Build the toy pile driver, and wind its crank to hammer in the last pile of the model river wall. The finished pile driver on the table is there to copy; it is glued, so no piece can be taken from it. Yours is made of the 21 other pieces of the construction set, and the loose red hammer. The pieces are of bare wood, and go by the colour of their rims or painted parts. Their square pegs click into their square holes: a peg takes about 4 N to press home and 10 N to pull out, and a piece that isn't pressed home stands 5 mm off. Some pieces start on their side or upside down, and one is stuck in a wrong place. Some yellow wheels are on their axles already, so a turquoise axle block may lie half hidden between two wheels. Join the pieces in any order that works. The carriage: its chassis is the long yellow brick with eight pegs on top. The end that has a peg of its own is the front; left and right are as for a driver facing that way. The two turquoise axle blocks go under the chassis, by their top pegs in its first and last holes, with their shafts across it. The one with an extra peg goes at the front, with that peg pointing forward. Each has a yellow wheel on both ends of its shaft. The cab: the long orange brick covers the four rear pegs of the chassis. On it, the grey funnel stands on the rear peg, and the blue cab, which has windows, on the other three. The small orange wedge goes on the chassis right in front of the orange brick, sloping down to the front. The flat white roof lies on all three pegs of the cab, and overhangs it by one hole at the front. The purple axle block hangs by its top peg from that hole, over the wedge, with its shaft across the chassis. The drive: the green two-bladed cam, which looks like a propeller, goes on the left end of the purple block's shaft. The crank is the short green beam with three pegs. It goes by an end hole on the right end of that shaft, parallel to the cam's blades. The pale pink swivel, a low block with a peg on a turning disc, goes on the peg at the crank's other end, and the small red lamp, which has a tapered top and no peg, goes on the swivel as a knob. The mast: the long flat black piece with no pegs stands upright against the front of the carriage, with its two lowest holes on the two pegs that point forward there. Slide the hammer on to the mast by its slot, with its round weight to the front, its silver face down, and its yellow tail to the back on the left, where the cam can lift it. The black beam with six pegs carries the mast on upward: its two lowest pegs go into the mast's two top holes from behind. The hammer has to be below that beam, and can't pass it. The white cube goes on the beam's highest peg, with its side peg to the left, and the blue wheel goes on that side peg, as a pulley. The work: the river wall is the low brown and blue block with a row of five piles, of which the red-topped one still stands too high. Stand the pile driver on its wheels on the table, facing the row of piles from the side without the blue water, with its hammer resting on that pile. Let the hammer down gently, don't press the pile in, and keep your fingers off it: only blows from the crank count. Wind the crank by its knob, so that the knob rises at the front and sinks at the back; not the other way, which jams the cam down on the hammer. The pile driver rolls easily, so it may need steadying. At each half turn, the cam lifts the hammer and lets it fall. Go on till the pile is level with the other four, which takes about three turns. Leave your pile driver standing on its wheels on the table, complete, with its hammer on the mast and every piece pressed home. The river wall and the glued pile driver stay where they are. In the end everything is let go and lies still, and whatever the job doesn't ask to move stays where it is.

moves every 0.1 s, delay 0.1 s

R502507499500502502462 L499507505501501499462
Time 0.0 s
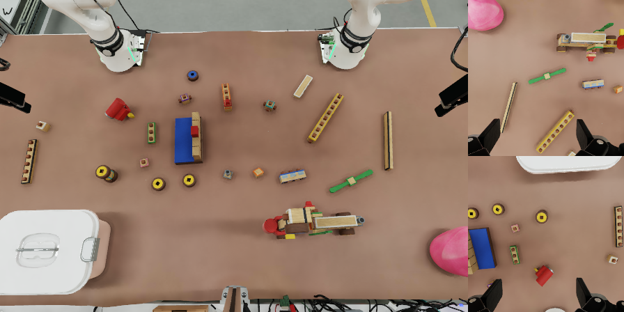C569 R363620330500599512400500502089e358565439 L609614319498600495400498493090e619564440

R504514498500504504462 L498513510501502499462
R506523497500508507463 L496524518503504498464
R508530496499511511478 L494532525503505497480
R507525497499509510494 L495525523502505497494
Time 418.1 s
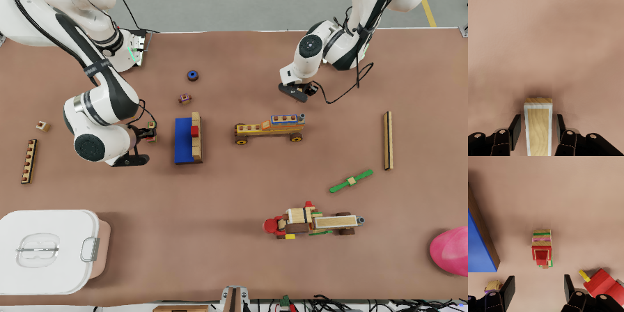C569 R403707359498585553400501494063e362580411 L564731417515596522417500556039e601566440

L501498501500500500469
L501498501500500500470
L501498501500500500470
hold
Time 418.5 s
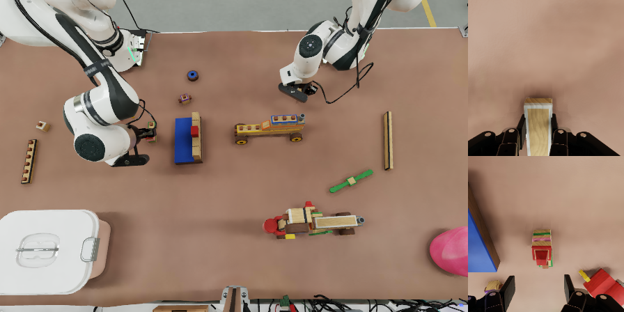C569 R403707359498585553400501494063e362580411 L564730416515597522417500556032e601566440

hold
L501499501
L501499502
hold
hold
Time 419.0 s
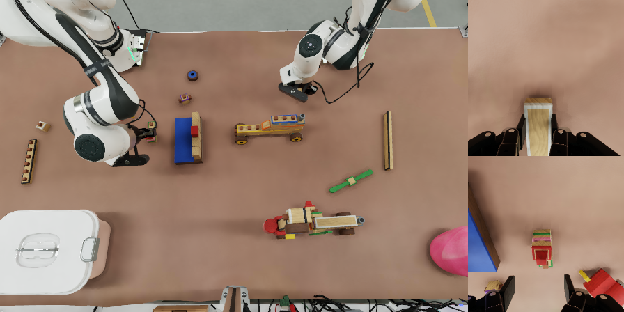C569 R403707359498585553400501494063e362580411 L564730416515596522417500556032e602566441

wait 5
L499496500
L499492500
L499485501
L499479501
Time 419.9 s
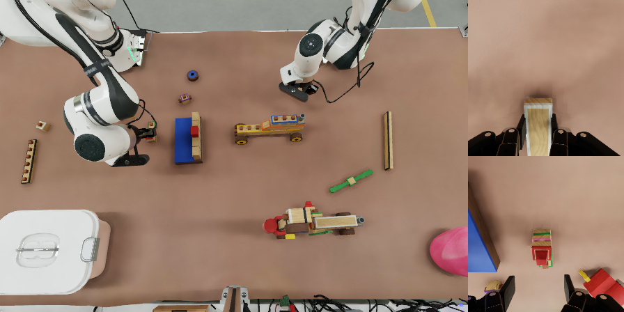C569 R403707359498585553400501494063e362580411 L565729416515596522417500556032e603565442

L496472501500498501490
L493467501499496501490
L481466501499492501490
L469467500498489501490
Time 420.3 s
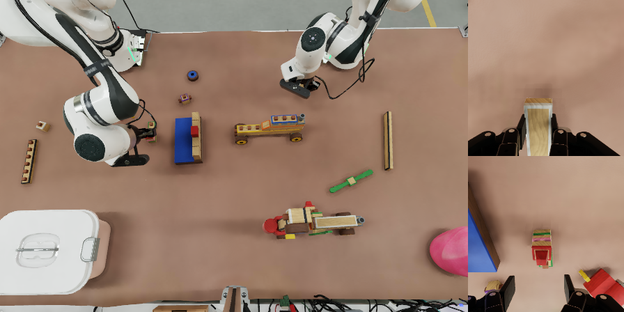C569 R403707359498585553400501494063e362580411 L563721416514596522415500553032e607563450

L458473499498488501490
L449479498499488501490
L446485498500488501490
L444490498501488500490
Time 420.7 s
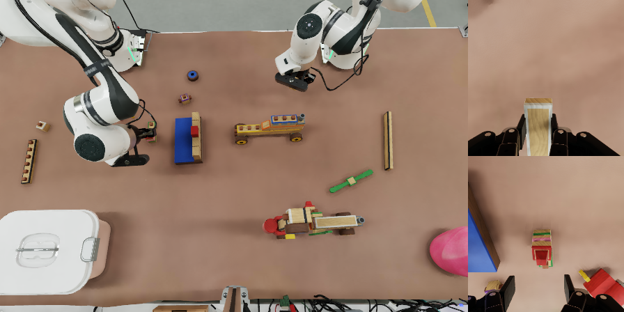C569 R403707359498585553400501494063e362580411 L554713416511597520411501545032e610562455

L443494498502488500490
L443498498503489500490
L441502498504489500490
L439505498505489500490
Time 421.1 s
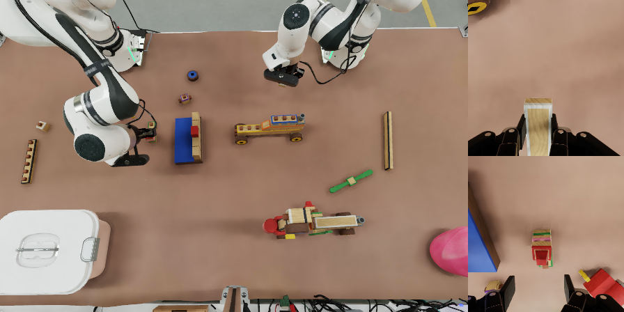C569 R403707359498585553400501494063e362580411 L541707415508598518406501535032e608562455

L442507498505490499490
L441508498505490499490
L441508498504490499490
L446509497504491499490
